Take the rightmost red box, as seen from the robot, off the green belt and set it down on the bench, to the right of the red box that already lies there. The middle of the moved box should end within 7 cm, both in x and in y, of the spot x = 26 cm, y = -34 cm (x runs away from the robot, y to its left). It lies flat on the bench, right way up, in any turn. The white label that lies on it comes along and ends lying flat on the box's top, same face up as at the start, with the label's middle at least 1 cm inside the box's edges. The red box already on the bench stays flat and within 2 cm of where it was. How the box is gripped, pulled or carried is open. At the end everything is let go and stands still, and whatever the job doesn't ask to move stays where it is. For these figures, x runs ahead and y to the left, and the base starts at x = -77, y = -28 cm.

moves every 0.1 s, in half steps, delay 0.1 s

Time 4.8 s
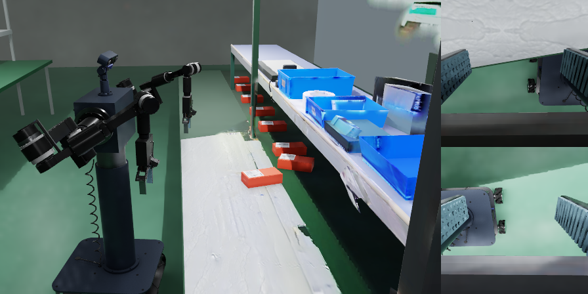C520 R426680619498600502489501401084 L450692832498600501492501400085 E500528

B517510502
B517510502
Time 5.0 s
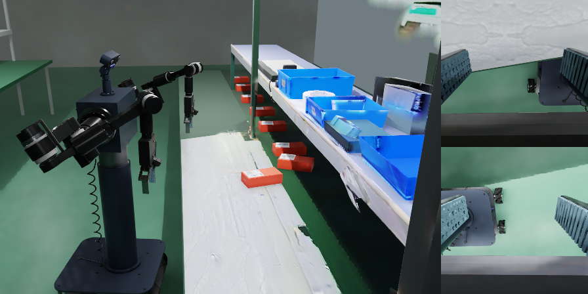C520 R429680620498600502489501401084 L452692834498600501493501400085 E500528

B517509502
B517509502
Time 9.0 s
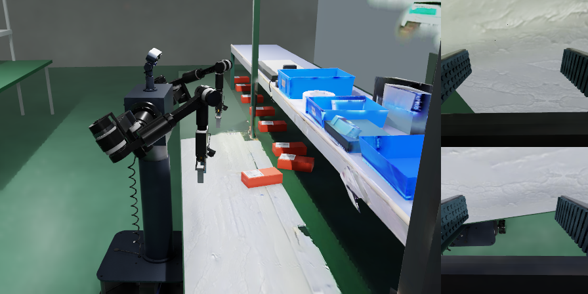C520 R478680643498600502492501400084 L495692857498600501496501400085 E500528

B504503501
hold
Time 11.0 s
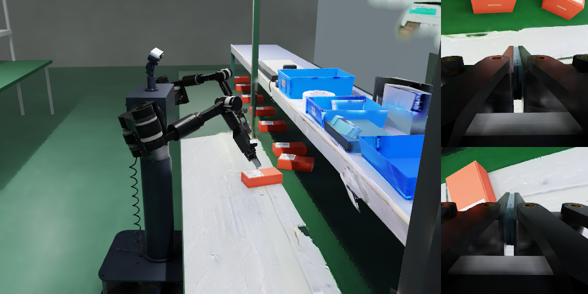C520 R541686695549584524498528404000 L540690826550582471488473404000 E500528

R581524594507498480500 L573512464489502480500
R579526598507498482500 L575514466489500480500
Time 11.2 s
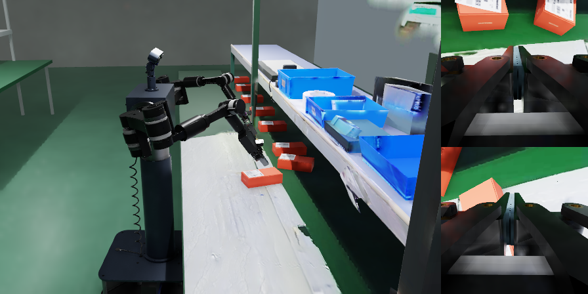C520 R551688705556579526500532405000 L548692821556576467486470406000 E500528

R579528598508500484500 L575516468489500482500
R577530600505498482500 L575518468489502482500
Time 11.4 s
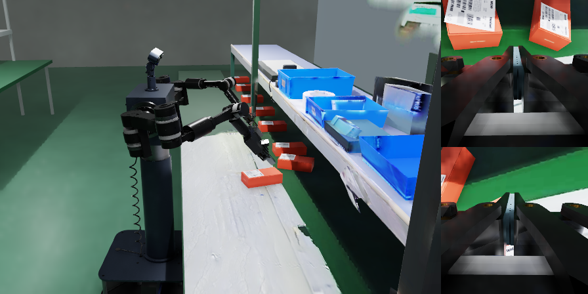C520 R560691715561574528501535406000 L557693818561570464483467407000 E500528

R573532602506498484500 L577520470490500484500
R571534604508498486500 L577522472490500484500
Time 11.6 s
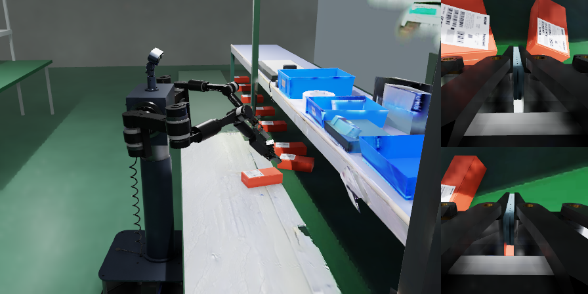C520 R569694725566569530504537407000 L566695815566565461481465408000 E500528

R565532598506498486500 L573522474492502486500
R559532592504500488500 L569522478494500488500
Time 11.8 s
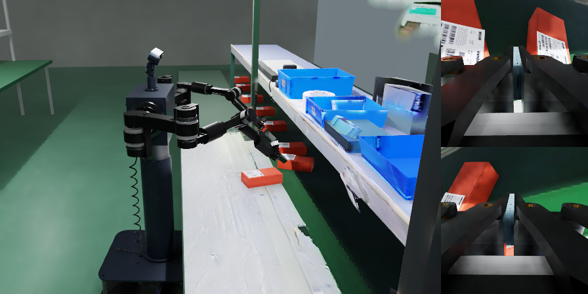C520 R577697736569565532506539408000 L574697812570559459479462410000 E500528

R548528581504500492500 L559520480496500492500
R538522569502498494500 L548518483496502494500
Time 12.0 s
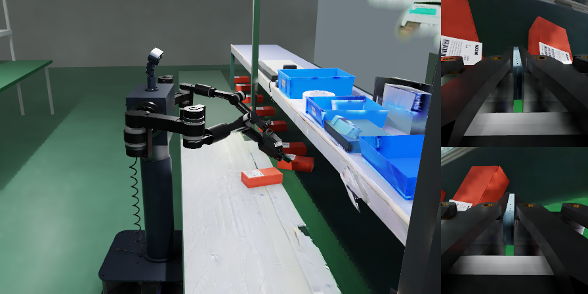C520 R583700745572561533507540409000 L582699811572555458478462410000 E500528

R530516551 L536512489
R519512537502500498500 L524508493
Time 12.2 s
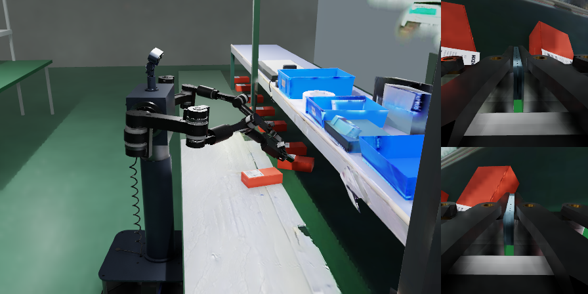C520 R588702751573560533508541409000 L586701809573553457476461411000 E500528

R509506520 L512504496
R500502506 L504502498
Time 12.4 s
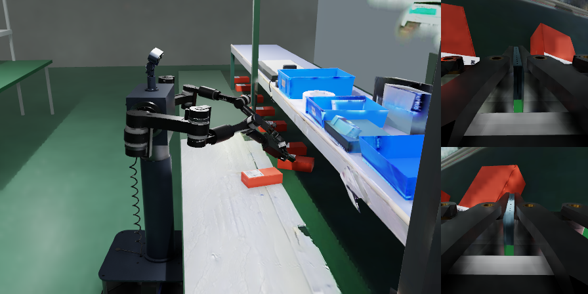C520 R589704755574559534509541409000 L589701809573553457476460411000 E500528

hold
hold
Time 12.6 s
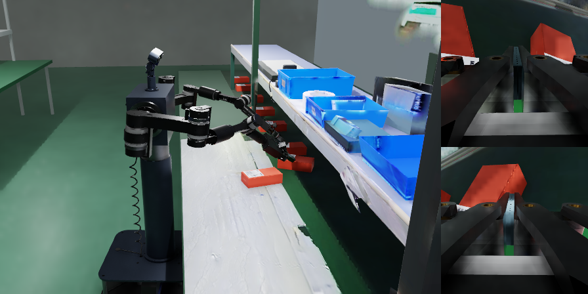C520 R589704755574559534509541409000 L589702809573553457476460411000 E500528

hold
R500510502 L518510485500500498500
R502522506 L535520471
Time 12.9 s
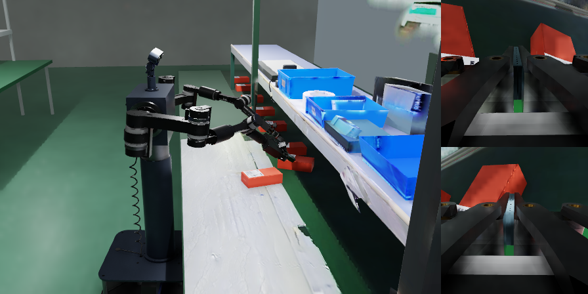C520 R589704755574559534509541409000 L590702808573553457476461411000 E500528

R504534514 L549532455
R506540518 L558538442
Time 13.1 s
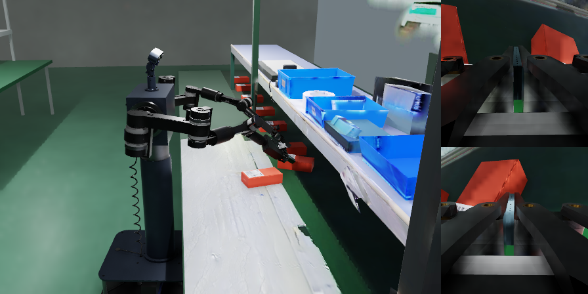C520 R590707756574559534509541409000 L594705805574552457476461411000 E500528

R507536524 L546534439
R509530526 L535528441
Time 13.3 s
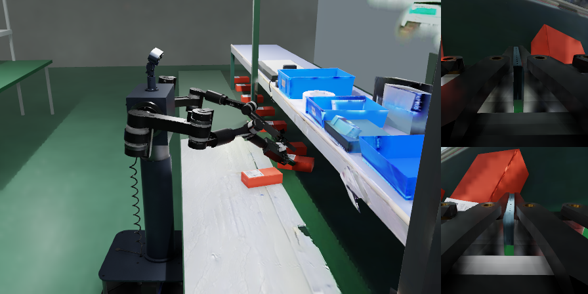C520 R591711758574559534509541409000 L600709799574552457477461411000 E500528

R507518528 L517516454
R507508526 L501508464
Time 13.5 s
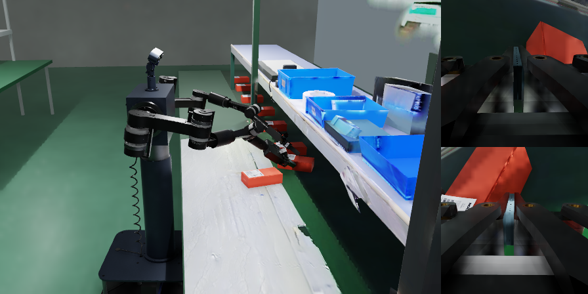C520 R592714761574559534508542409000 L604711794574552457476461411000 E500528

R505502522 L497502476
R503498518 L496498484
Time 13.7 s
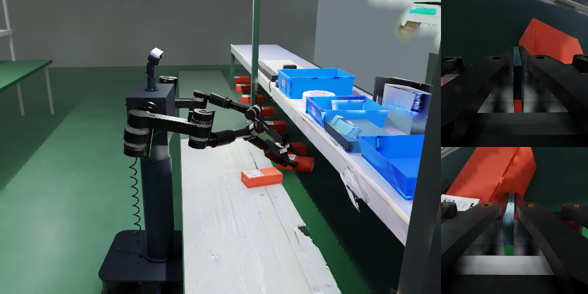C520 R593714763574559534508541409000 L604712790573552457476460411000 E500528

R504498512 L496498490
R502498510 L498498492
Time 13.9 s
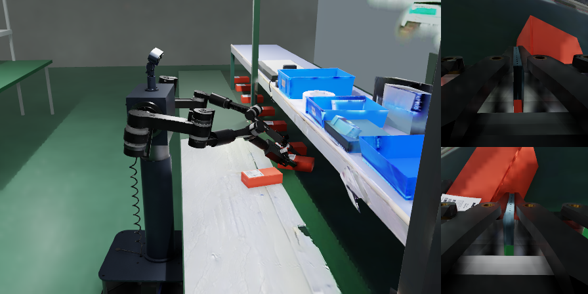C520 R593714764574559533508541409000 L604712790574553457476461411000 E500528

R500498506 L498498496
R500498504 L498498496
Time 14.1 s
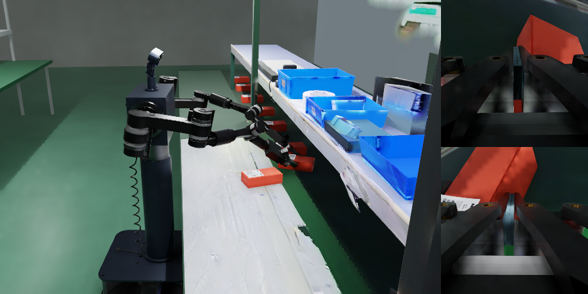C520 R594715764574559533508541409000 L604712790574553458477462411000 E500528

L498500496
hold
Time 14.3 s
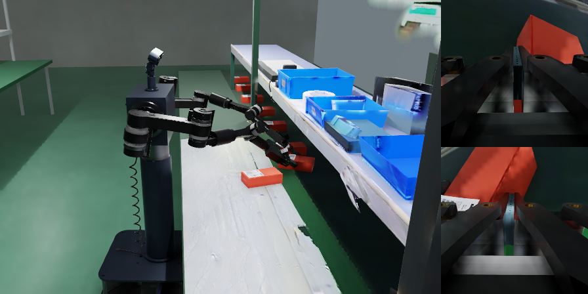C520 R594715764574559533508541409000 L604712790574553458477462411000 E500528

hold
L500498496
hold
L498500496
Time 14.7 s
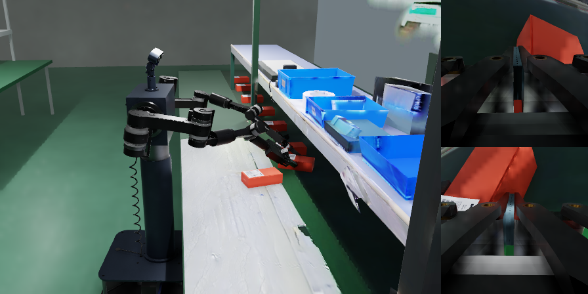C520 R594715764574559533508541409000 L604712790574553458477462411000 E500528

R500498508 L496498492
R502496512 L496496488
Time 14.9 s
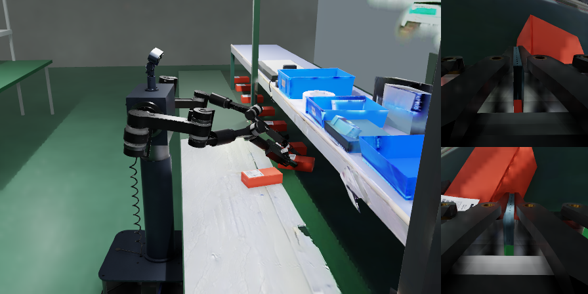C520 R594715764574559533508541409000 L604712790574553458477462411000 E500528

R500488510 L496490488
R498482508 L496484488
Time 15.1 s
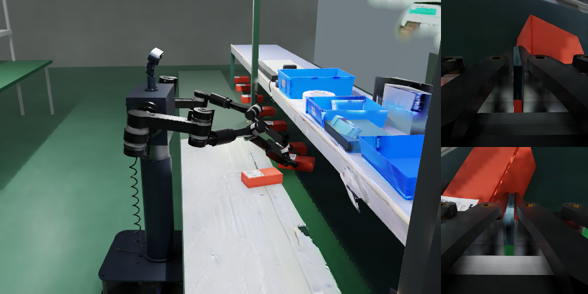C520 R595715764574560532507540409000 L604712790574553459477462410000 E500528

R500466508 L496468490
R500452506 L496452492
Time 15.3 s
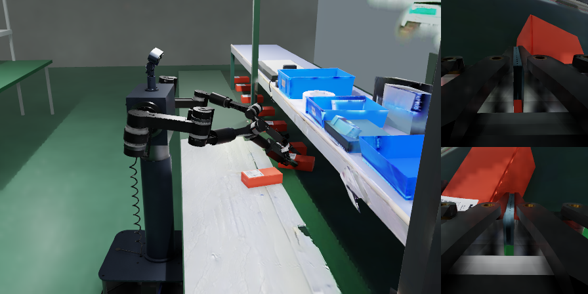C520 R595713764574560531507540409000 L604710790574553459477463410000 E500528

R498442506 L498442492
R498438506 L498440492
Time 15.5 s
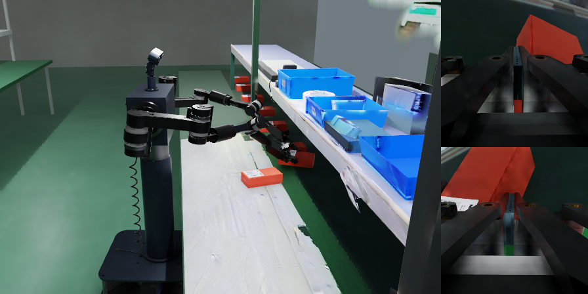C520 R595708764574560531506540409000 L604705790574553459477462410000 E500528

R500440506 L496442492
R500444508 L496446492
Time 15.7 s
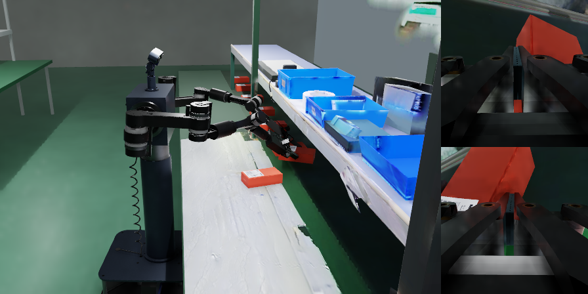C520 R595702764574560531506540409000 L604699790574553459477462410000 E500528

R498458508 L498462492
R498472506 L498474490
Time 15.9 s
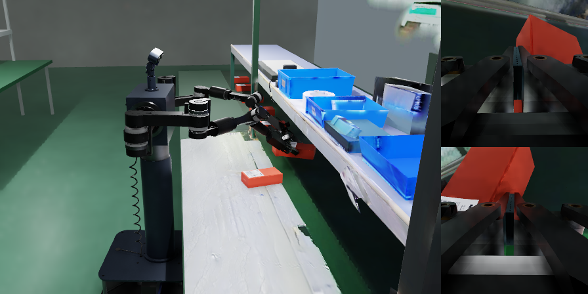C520 R595697764574560531506540409000 L604694790574553459477462410000 E500528

R498486506 L496486490
R498492508 L496496492
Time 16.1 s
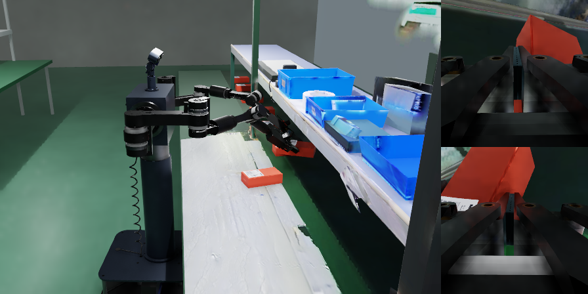C520 R595695764574560531506540409000 L604692790574553459477462410000 E500528

R498496506 L496498492
R498496506 L496498492
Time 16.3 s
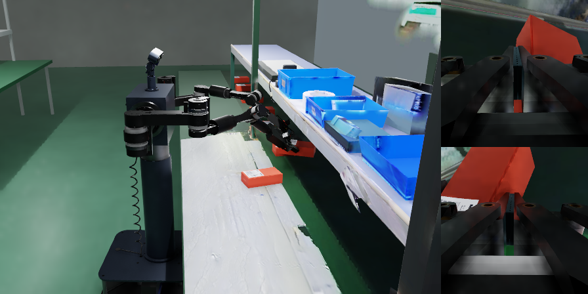C520 R595694764574560531506540409000 L604691790574553459477462410000 E500528

R498496508 L496498490
R498496508 L496498490
R498496506 L496498492
R498496506 L496498492
R498498506 L496498492 B498497494
R498498508 L496498490 B495493488
R498496508 L496498490 B491490484
R498496506 L496498492 B489487483
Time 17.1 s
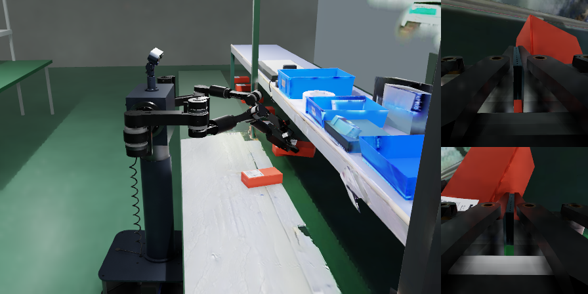C520 R595694762574560531506540409000 L604691789574553459477462410000 E500528

R498496506 L496498492 B488486480
R498496506 L496498492 B488485480
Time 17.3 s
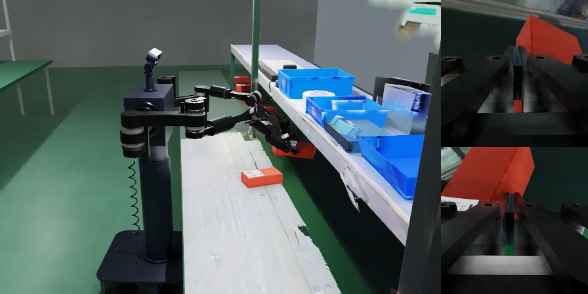C520 R593694757574560530504540408000 L603691783573553457475462411000 E500528

R498496508 L498498492 B487485480
R499496508 L497498490 B487485480
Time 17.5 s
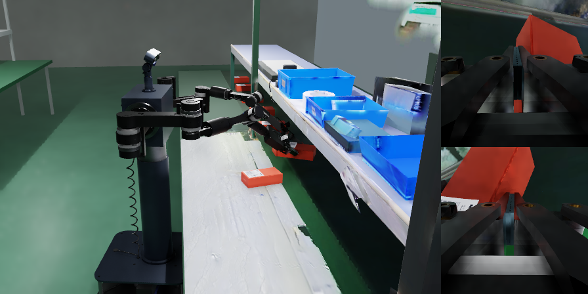C520 R592694752575560528503540408000 L602691777572553456474462411000 E500528

R498496506 L495498490 B487486479
R499496506 L495498492 B487486479
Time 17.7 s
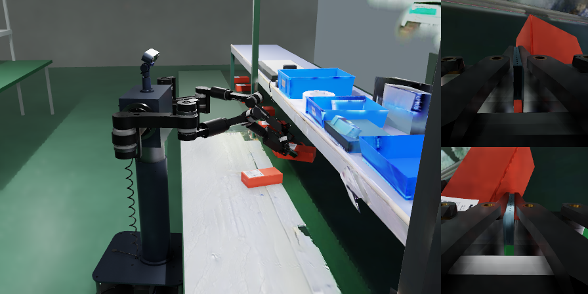C520 R590694746575560527501540408000 L601691772571553455472462412000 E500528

R499498506 L495498492 B488486479
R499496508 L495498492 B488486480
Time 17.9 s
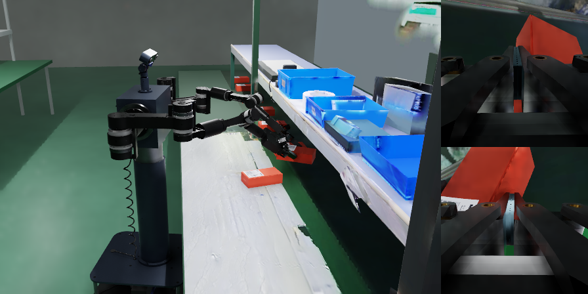C520 R588694741576560525499540408000 L599691766571553453470462412000 E500528

R499496508 L495498493 B488486480
R499496506 L495498491 B488486480
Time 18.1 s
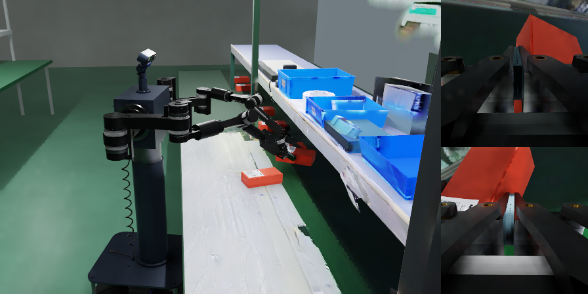C520 R586694735576560524497540408000 L598691760570553452468462413000 E500528

R499496506 L495498491 B487485480
R499498508 L495498493 B487485480
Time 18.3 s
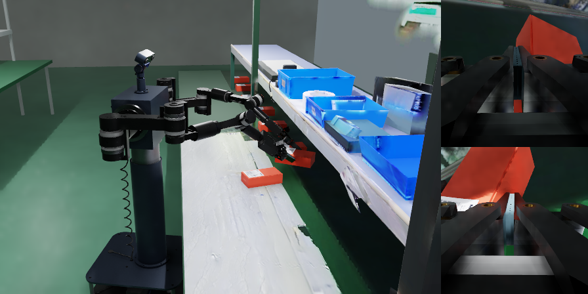C520 R584694730577560522495540408000 L596691755569553450467462414000 E500528

R499496508 L497498492 B487485480
R499496506 L495500493 B487485480
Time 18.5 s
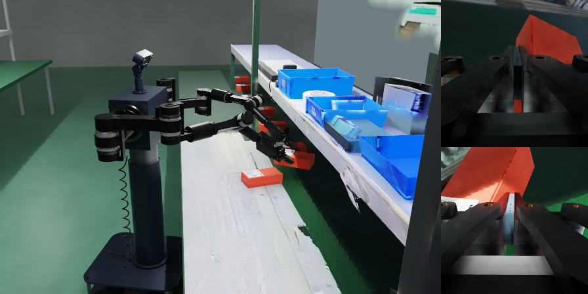C520 R582694724577560521494540409000 L594691749568553449465462414000 E500528

R499496506 L495498493 B488486480
R499496508 L494498491 B488486479
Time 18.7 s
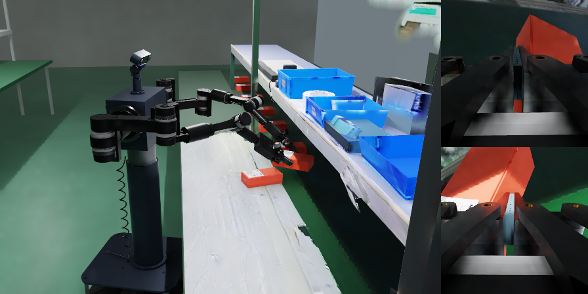C520 R579694719578560519492540409000 L593691744567553448464462415000 E500528

R500496508 L495498493 B488486479
R499496506 L496498493 B488486480
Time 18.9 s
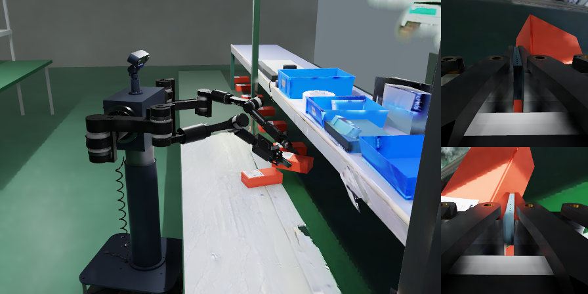C520 R577694714578560518490540409000 L591691738566553447462462416000 E500528

R499496506 L496498493 B488485480
R500496508 L494498491 B487485480
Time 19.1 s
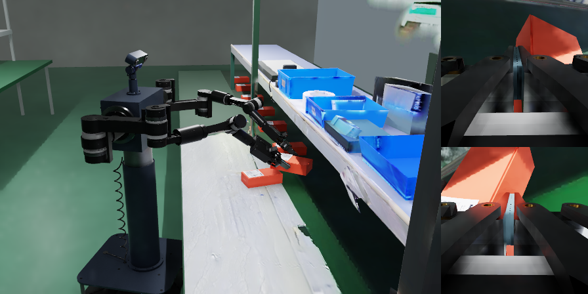C520 R575694709578560516488540409000 L589691733565553445460462416000 E500528

R500496508 L494498493 B487485479
R500498508 L494498493 B491489485
